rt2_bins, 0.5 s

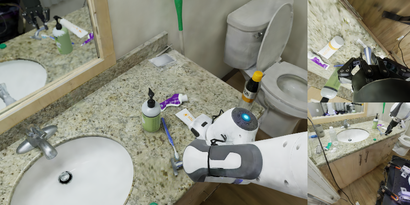R 474 335 17, 9 29 -95, -96 -24 -16, 40. Camera 8 336 879, 60 18 -78, 30 -95 1

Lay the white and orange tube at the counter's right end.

0 128 128 128 128 129 128 126
